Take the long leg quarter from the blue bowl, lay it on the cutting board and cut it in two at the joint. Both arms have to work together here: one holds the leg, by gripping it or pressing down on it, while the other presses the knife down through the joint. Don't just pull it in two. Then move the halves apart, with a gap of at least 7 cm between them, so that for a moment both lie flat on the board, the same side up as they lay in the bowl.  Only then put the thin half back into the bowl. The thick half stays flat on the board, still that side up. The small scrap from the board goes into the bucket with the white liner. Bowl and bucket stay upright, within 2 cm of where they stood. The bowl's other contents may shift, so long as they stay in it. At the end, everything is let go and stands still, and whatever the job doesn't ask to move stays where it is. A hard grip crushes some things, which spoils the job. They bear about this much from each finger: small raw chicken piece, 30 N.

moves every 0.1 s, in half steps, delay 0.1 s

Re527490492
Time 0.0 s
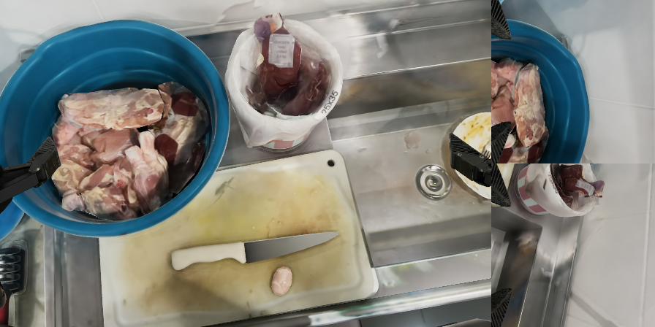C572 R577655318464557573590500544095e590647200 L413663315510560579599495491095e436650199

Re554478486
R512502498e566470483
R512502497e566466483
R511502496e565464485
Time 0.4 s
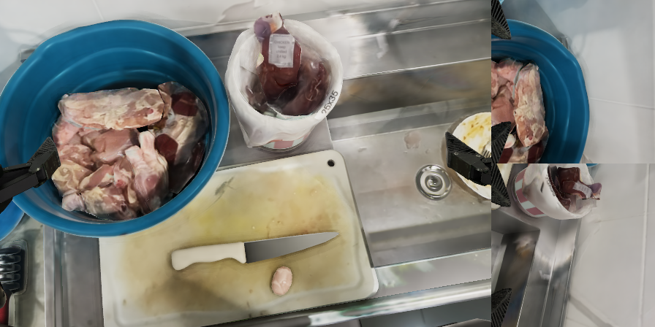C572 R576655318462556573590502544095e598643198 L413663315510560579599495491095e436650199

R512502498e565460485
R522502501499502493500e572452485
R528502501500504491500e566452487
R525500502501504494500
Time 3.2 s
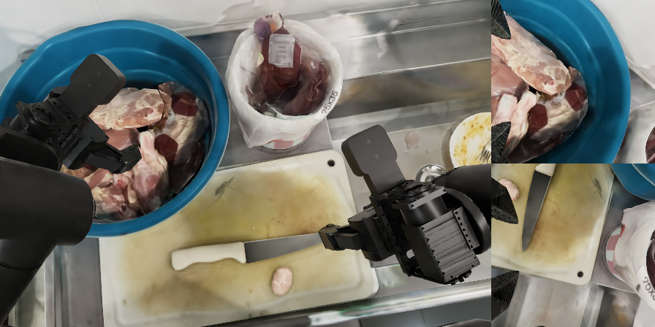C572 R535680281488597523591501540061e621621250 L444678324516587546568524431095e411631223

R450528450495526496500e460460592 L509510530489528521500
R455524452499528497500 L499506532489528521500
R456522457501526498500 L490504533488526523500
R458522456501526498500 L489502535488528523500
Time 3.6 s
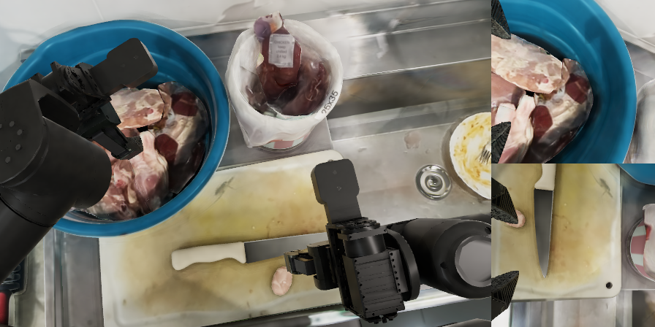C572 R525687270496598521599501516061e612615267 L446680329511593534548525416095e410624235

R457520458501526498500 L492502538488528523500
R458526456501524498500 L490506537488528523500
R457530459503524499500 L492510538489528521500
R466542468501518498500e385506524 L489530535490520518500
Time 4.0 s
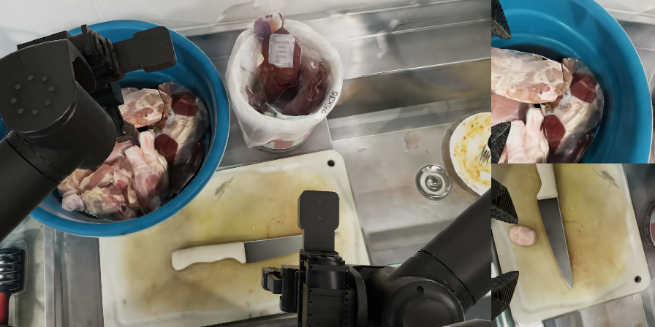C572 R517692262501598520600500491061e590611282 L444682336503597524525523406095e412616245

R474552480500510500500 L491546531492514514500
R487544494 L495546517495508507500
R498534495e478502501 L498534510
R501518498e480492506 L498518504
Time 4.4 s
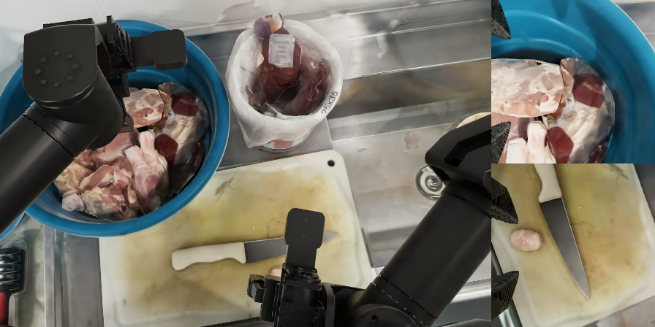C572 R513701259503598520599500483061e577614284 L443689341497598520515520403095e417615251

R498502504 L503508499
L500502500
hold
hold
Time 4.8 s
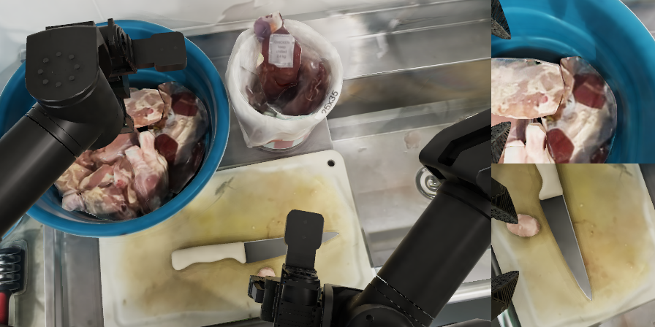C572 R513702259503598520599500484061e575613284 L443691341497598520515520403095e418616251

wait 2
R491502500 L501516503500496500500
R481504503 L499532506500492500500
R470506504e463494506 L499546506
R463506504e456492505 L497550507
R466508509 L496540514499490502500
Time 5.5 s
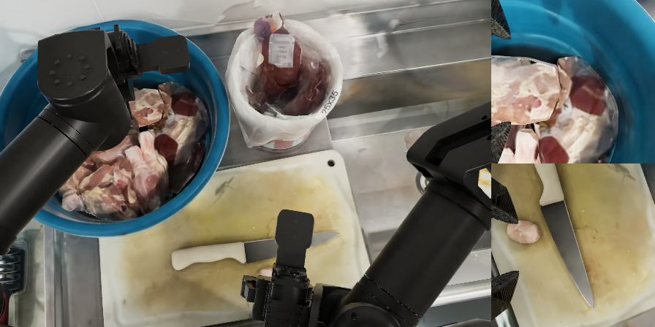C572 R510704259504598519599500483061e571613285 L443698343497598520518520404095e422618252

R470512509 L496530520499480502500
R485518504 L500518526500472500500
R493522501 L494510528500468500500
R500516500e492500499 L498502521500480500500
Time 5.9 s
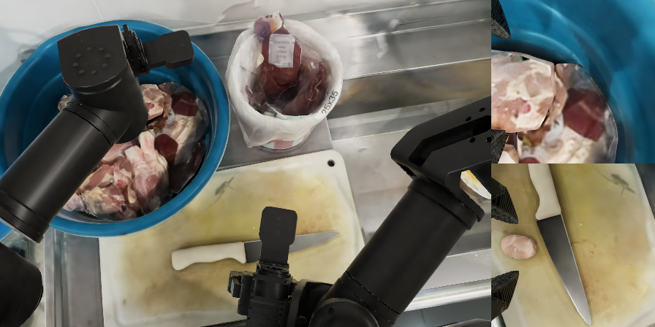C572 R505707262503598520599500484061e567613285 L442704347493598518533519407095e430620256

R501512498e491498500 L499506513500494500500
R499508502 L494512508
R501510503 L495514507
R502510501 L496510505
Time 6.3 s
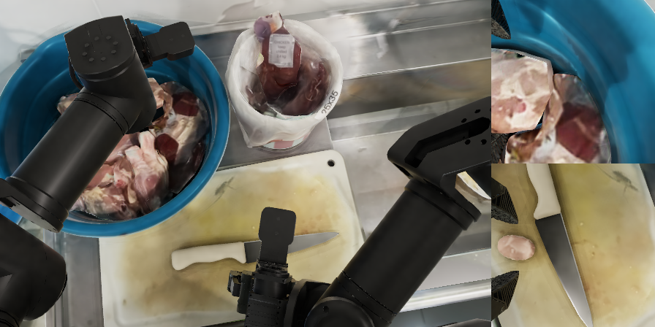C572 R505709262503598520599501484061e566613284 L442707349492598518538519409095e436619259

R503510499 L498508504
R503510499 L498508504
R503510499 L498510504
R503510497 L498510504
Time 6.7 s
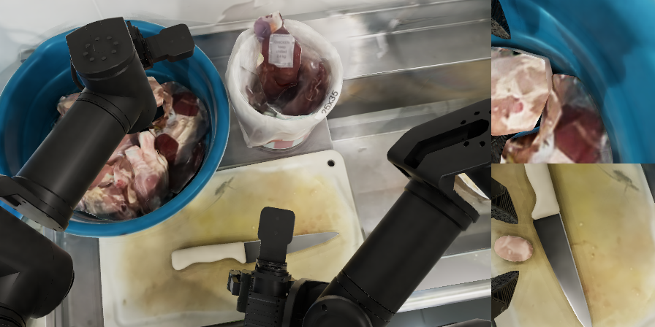C572 R505710262503598520599501484061e566614284 L442709349492598518538519409095e438619259

R503506497 L499506502
R503504497 L499500502
hold
R503502499501500498464 L499498502502498501460
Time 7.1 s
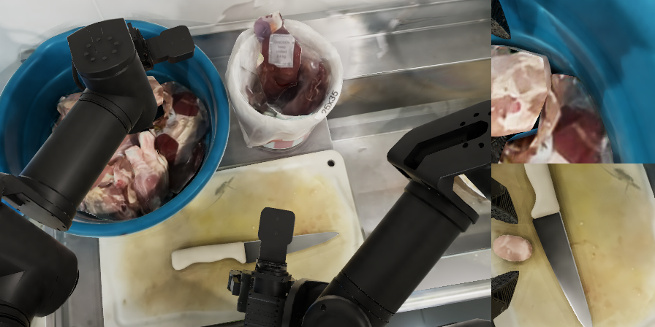C572 R505711262503598520599501484061e566614284 L442710350492598518538519409095e439619260

R503502499501500498464 L499498502502498501460
R502502496500500500472 L500498500500500500460
R501500498500500500489 L498496499500502500460
R501500498498500499494 L497496501500500500460
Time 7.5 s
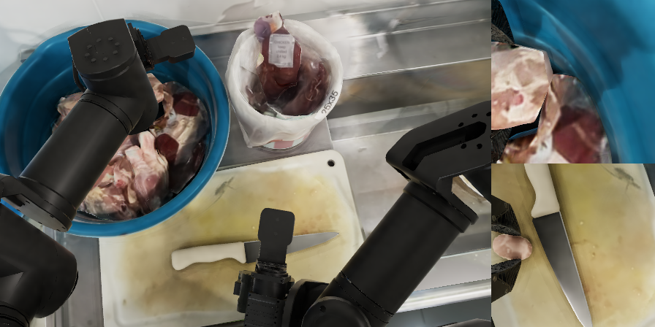C572 R505711262503598521599500484031e566614284 L442710350492598518538519410084e439620259

R501500498498500499495 L497496501500500500460
R502500501500500500495 L497496501
R500500500500500500505 L497496501
L497496501
L497496501
L497498501
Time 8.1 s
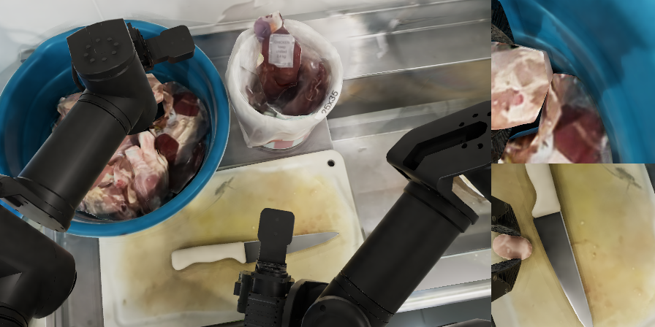C572 R505711262503598520599500484030e566614284 L442709349493598518538519409084e438619259

hold
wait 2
R500470504 L499484497
R499438506 L502470496
R493404517 L504456495
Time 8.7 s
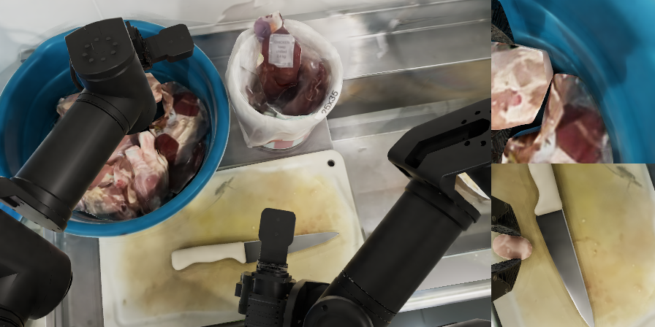C572 R506708261504598519599499484030e567612285 L442707349492598517538519410084e436619259

R493386521 L505446493
R494386543505496504500 L507442494
R498392560506492502500 L507442494
R507408586506488501500e554394526 L507444494
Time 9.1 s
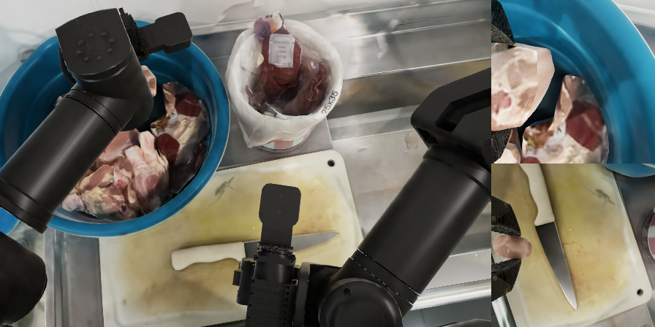C572 R506687266504598519599499486030e570599290 L443697347492598517538519410083e431617258

R508420603509486504500e566388518 L505444493
R513430621511484505500 L505444493
R515442622510482502500 L504442495
R517448627512486503500 L504442495
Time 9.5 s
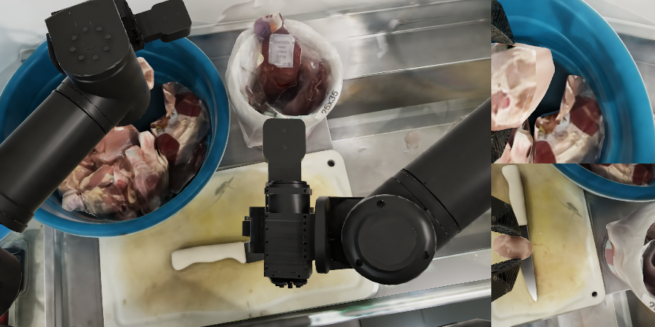C572 R508674283500597522600500500030e583581292 L444686344493598517538518410082e426614257

R518450625512484503500 L502442494
R518452623510484502500 L502442494
R518450623510484502500 L504442495
R518454623510484502500 L507442494
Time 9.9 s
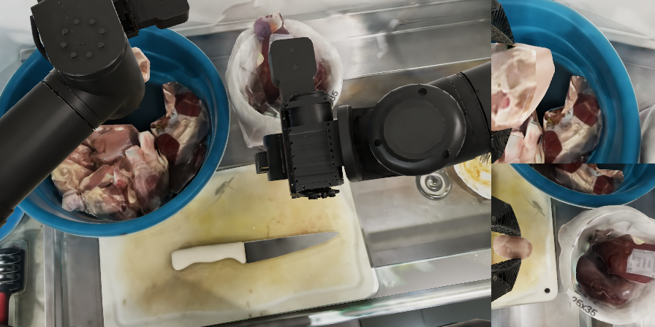C572 R512666306496596527599500514030e594571290 L444675342493598517538518409082e422609258

R518458625508484501500 L508442492
R511498616506488501500e494510504 L516446489502502501490
R504536606506494501500e477536512 L523450488504504502490
R496568559 L536468483502508501490e491468507
